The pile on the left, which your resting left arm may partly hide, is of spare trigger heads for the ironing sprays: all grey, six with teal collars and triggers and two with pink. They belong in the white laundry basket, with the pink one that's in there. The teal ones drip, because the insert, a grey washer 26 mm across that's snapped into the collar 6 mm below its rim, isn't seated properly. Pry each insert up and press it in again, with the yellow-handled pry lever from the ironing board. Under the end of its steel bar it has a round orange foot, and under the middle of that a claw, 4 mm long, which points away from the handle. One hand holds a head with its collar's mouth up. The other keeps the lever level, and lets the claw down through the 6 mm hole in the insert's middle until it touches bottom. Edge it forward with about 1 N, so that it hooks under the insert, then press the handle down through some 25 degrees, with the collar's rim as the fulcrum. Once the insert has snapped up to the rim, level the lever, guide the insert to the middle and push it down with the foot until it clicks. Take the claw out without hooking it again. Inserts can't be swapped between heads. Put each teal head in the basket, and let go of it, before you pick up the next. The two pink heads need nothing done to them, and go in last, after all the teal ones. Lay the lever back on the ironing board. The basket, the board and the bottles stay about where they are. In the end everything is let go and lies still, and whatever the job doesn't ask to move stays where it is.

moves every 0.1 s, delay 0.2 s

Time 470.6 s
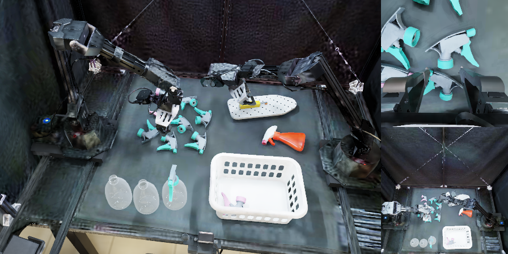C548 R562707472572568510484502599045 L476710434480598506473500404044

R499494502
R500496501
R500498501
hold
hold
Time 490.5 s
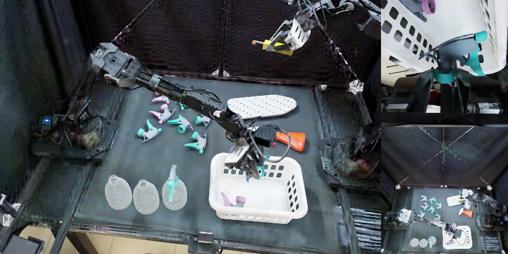C548 R554624439435570531456500410019 L553693371549580464556503583027

R500502500 L518552481506503505490
L513535486503502501490
L511521491
L508506493
L506499494
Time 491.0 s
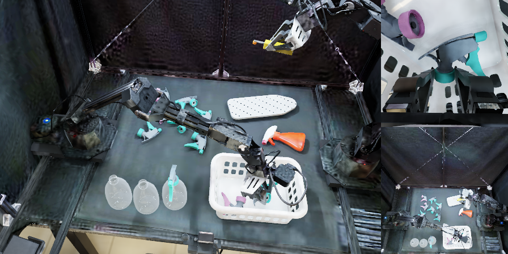C548 R554624439436570531456500410019 L559716366538588471559501581027

L504497496
L504496497
L503495496
L503496497
L503495497
L503495497
L502495497
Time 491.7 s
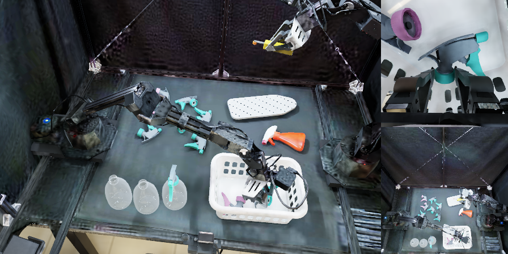C548 R554624439436570531456500410019 L560718366539588472559500581027

L502496498
L501496498
L501497499
L500498499
L500498499
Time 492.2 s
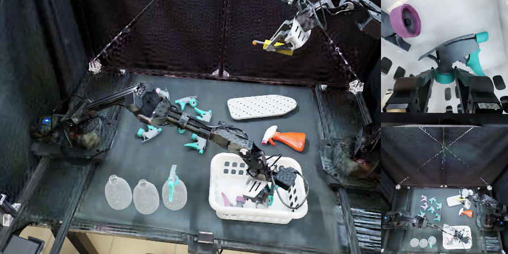C548 R554624439436570531456500410019 L561717365540587471559500581027

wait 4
L500500500501500501518
L500499500500500500518
L500499500500500500515
L499502500
L499503500
L499503500
L499501500
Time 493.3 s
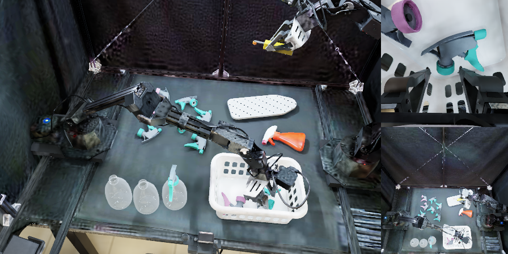C548 R554624439436570531456500410019 L561716365540587471559500581042

L497495502500498501500
L496487503499497502500
L491465506498494503500
L489441509496491503500
L485423515494485504500
L481419520492480505500
